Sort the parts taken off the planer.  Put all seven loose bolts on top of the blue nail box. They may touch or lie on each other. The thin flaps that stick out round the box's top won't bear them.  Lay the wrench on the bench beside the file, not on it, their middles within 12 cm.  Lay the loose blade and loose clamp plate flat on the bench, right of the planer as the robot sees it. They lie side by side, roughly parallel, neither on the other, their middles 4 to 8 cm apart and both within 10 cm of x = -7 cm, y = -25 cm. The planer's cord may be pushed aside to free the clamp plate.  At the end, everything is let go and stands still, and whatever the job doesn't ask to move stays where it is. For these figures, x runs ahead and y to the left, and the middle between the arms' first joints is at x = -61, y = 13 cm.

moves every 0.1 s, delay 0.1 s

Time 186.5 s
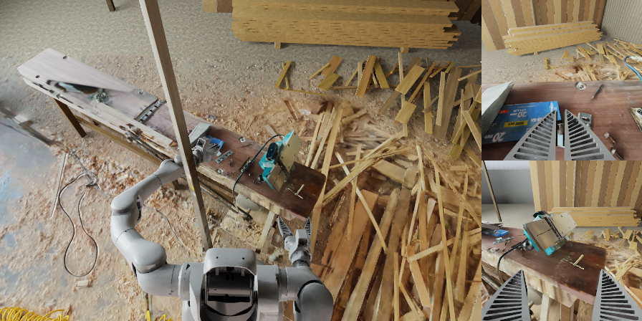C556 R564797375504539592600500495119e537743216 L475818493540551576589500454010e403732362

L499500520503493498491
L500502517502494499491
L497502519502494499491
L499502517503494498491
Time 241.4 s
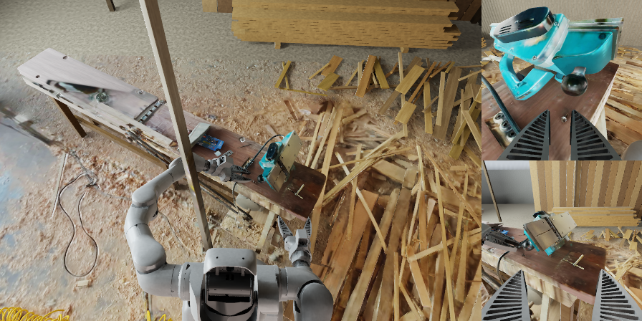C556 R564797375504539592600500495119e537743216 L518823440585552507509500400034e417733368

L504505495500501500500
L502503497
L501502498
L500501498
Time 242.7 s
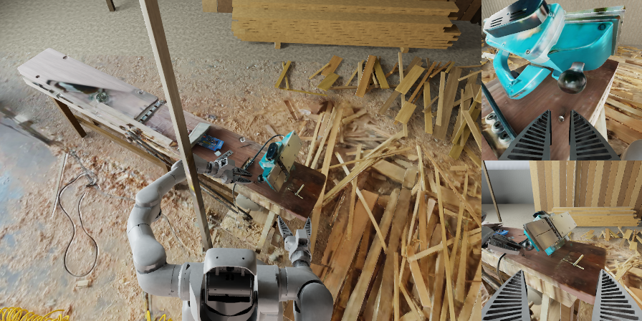C556 R564797375504539592600500495119e537743216 L521827439585552506507500400030e420735369

L505506500
L505507500
L504505500
L504504500
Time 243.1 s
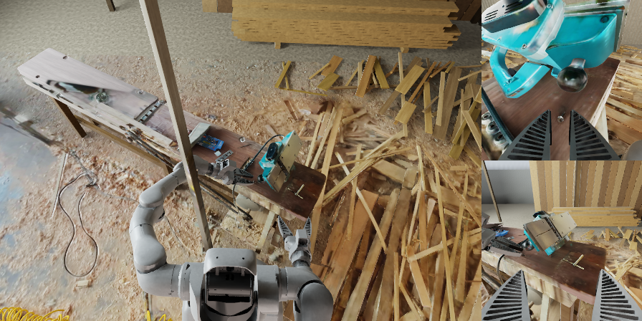C556 R564797375504539592600500495119e537743216 L522829439585552506507500400030e423737369

L504504500
L505504500
L505504501
L503502501
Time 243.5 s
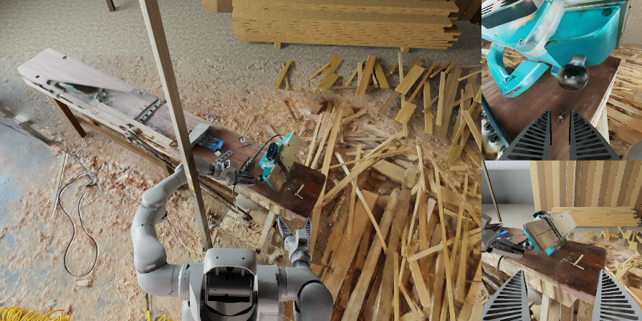C556 R564797375504539592600500495119e537743216 L523831439585552506507500400030e425738369

hold
hold
L501499501500500500470
L501499501500500500470
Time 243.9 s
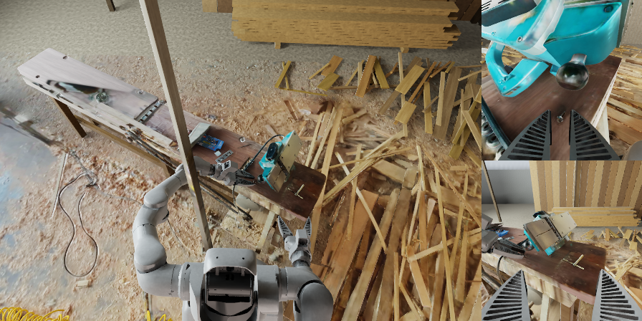C556 R564797375504539592600500495119e537743216 L524832439585553506507500400011e426738369

L501498501500500500489
L500498501500500500490
L500499501500500500490
hold
L500498501
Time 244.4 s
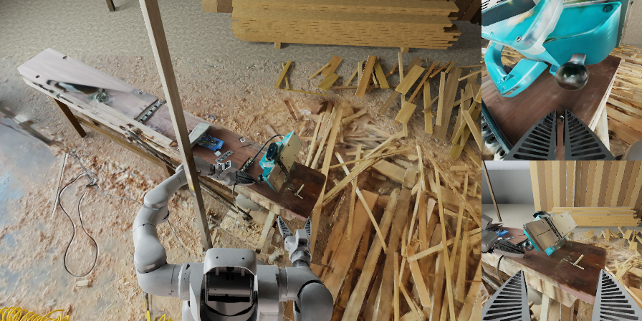C556 R564797375504539592600500495119e537743216 L524832439585553506507500400011e426738369

L500498501
L500499502
L499499503
L499499503
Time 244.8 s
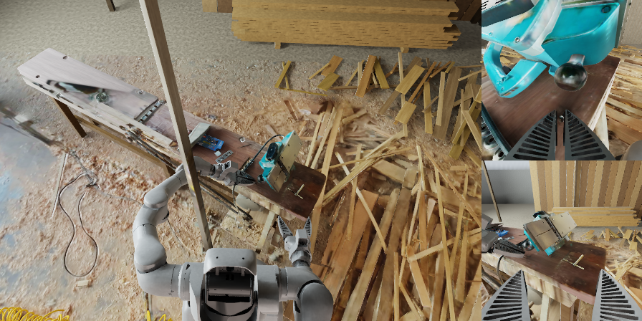C556 R564797375504539592600500495119e537743216 L524832438585552506507500400011e426738369

L500499503
L500499503
L500499502
L500498502
L500498502
L494489505500499500490
L488479507500498500490
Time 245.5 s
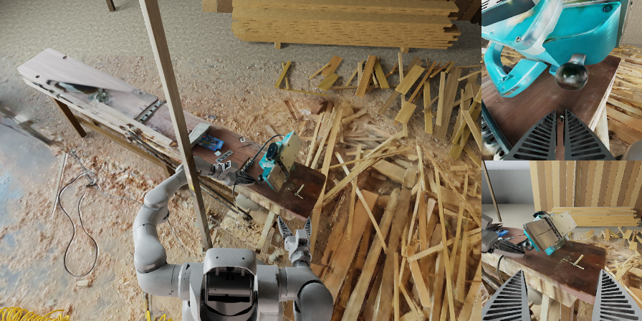C556 R564797375504539592600500495119e537743216 L523831438585553505506500400011e424737369

L481477517500494499490
L477480524500491499490
L475486528500488500490
L475489529501487499490
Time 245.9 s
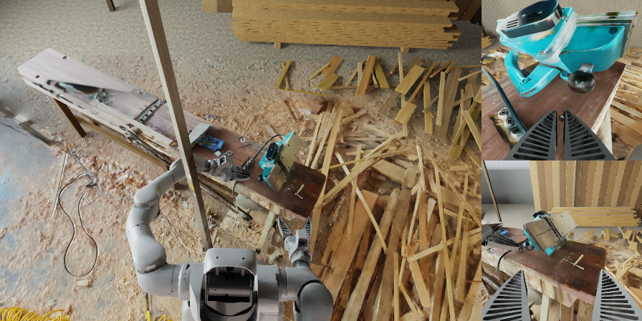C556 R564797375504539592600500495119e537743216 L516824446584552514517500401011e416734368

L474491528500487499490
L474494526500487499490
L474495526500486500490
L474495526500486500490
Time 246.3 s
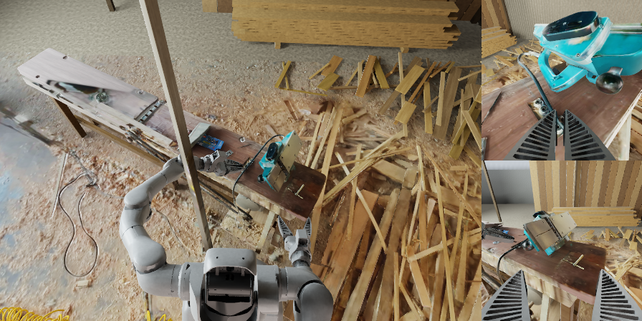C556 R564797375504539592600500495119e537743216 L507821457581551530534501406011e409732365

L474496526500485499490
L474497525500484499490
L474499523500484499490
L474498524500485499490
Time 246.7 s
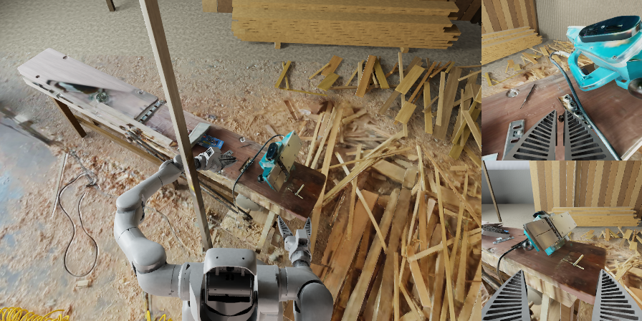C556 R564797375504539592600500495119e537743216 L497819468573550547553501416011e403732363

L473500524500485499490
L473499524500484499490
L474500523499485499490
L474500523500486499490
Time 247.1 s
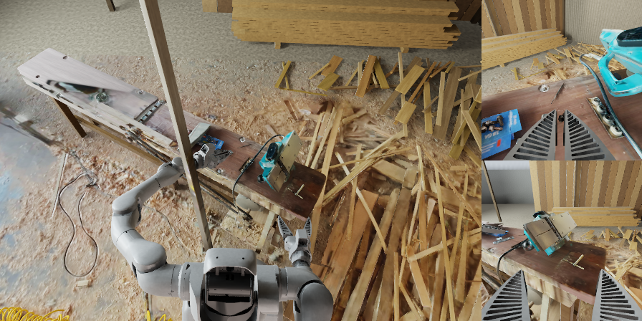C556 R564797375504539592600500495119e537743216 L487819478562549561570501429011e401732361

L474500524500487500490
L475500523500487499490
L475499524500488499490
L476501524500489499490
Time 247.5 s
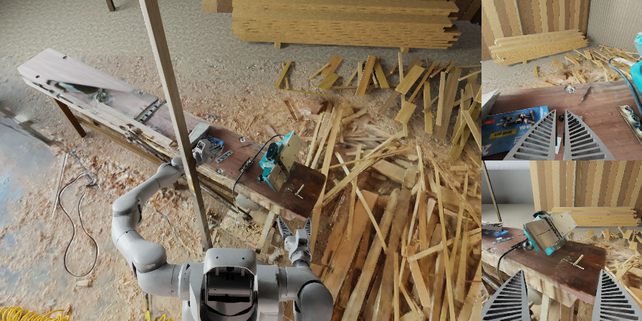C556 R564797375504539592600500495119e537743216 L476819490549548573583501444011e402733361

L476499525500489499490
L478500524500490499490
L486500515500494500490
L489501512500495500490
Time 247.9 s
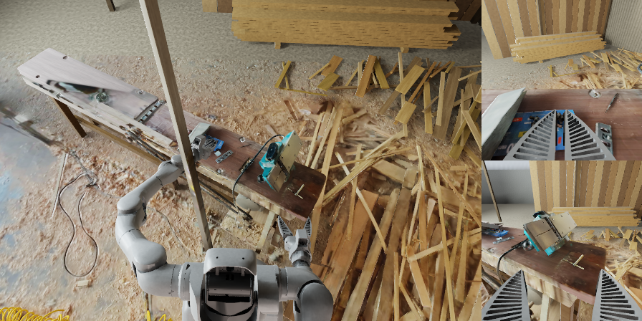C556 R564797375504539592600500495119e537743216 L469819497541547578588501453011e405734363

L487500514500495499490
L488500514500495499490
L492499512501496499490
L496498508
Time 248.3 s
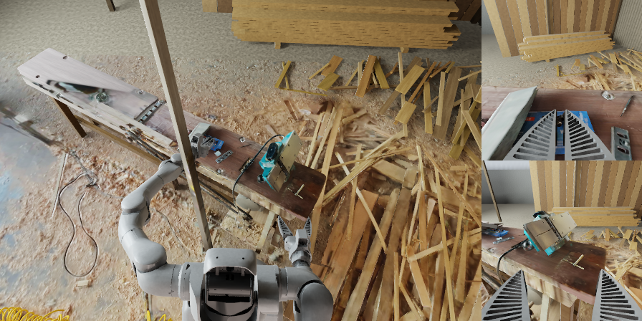C556 R564797375504539592600500495119e537743216 L465820502537547580590501457011e408735364

L496501505
L497504504
L499505503
L500504502500499499490
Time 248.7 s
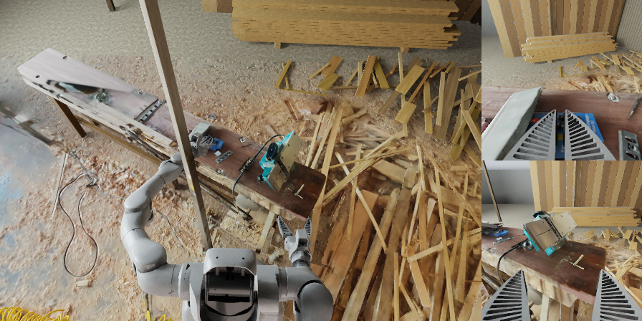C556 R564797375504539592600500495119e537743216 L464821503537546581591500458011e410736365

L499505502
L499504502
L499503502
L500502501
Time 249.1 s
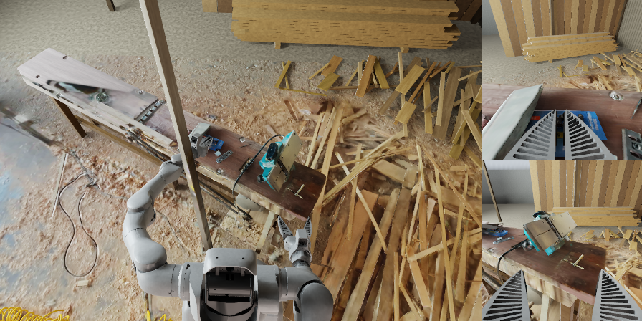C556 R564797375504539592600500495119e537743216 L463823504536546581591500459011e412737365

hold
hold
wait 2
L500499501500499500514
L500499501500499500511
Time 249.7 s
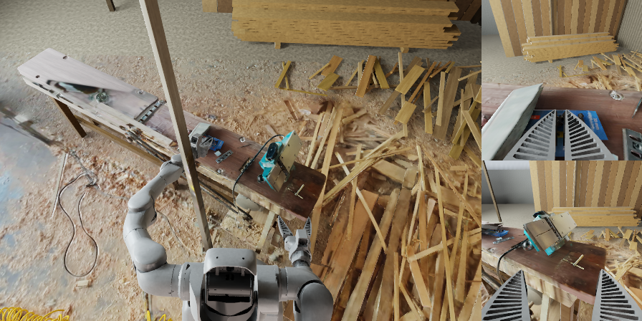C556 R564797375504539592600500495119e537743216 L463824504536546581591500459012e412737365

L500499500500500500510
L500500500
hold
hold
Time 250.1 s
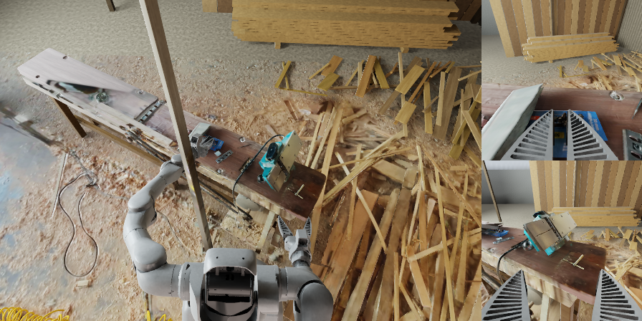C556 R564797375504539592600500495119e537743216 L463823504536546581591500459020e411736365

L501489499
L502478498499501500500
L507477490497505501500
L513483483495509503500
L518493477493511504510
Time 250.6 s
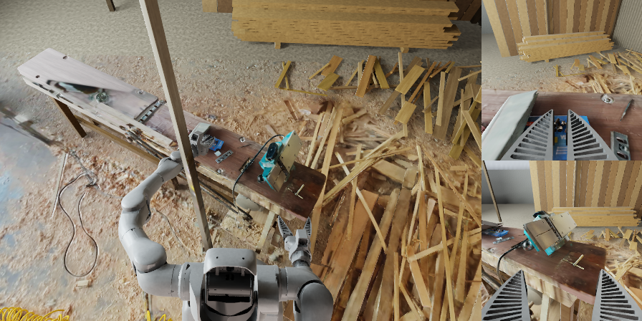C556 R564797375504539592600500495119e537743216 L468817499541550576588500453020e407732364

L518498476493512504510
L519503476494512504513
L518505478495511504509
L511504486497507503505
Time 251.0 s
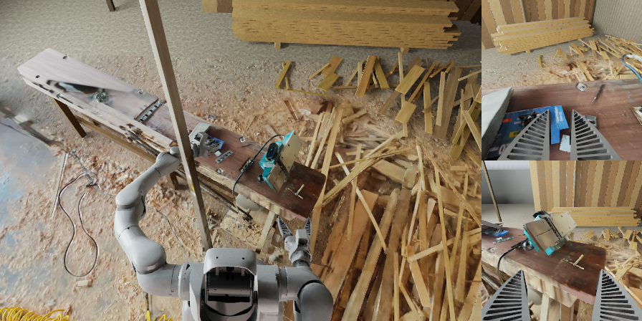C556 R564797375504539592600500495119e537743216 L476818489551559563578500438036e405727365

L509504489497505503508
L512508486496506503508
L513507486497506503500
L507505491498504502500
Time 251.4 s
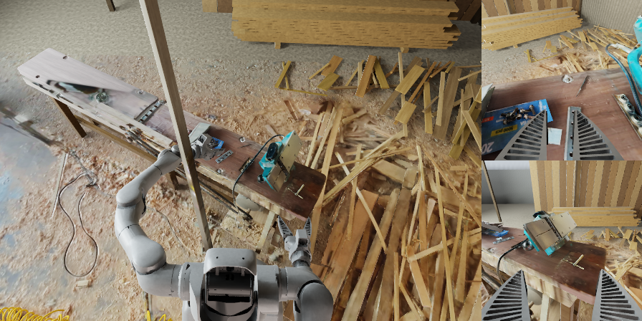C556 R564797375504539592600500495119e537743216 L479820484553562558574500433043e406725366

L506505492498503501500
L504506494499502501500
L503507494
L504506494499502501500
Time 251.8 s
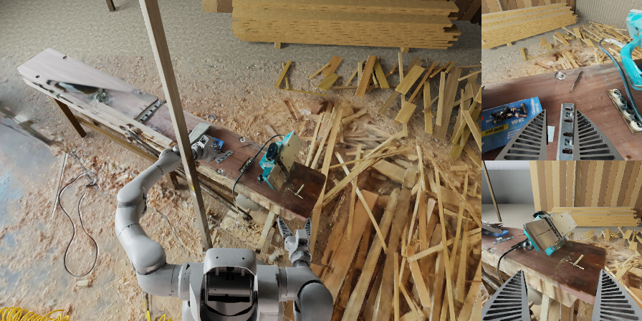C556 R564797375504539592600500495119e537743216 L482821482554564555572500430043e407725366

L503506495
L503504496
L502504496499501501500
L501505496
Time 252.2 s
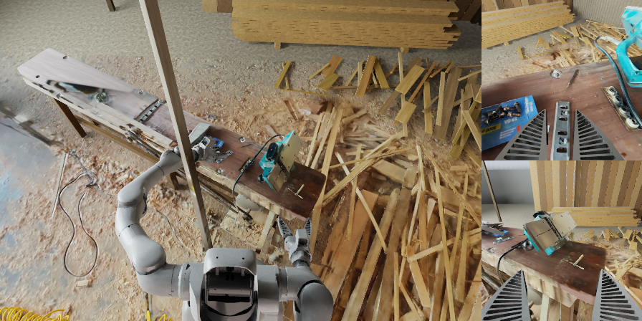C556 R564797375504539592600500495119e537743216 L483823480554564554570500429043e407725366

L500503497
L500502499
L499502499
L498502499
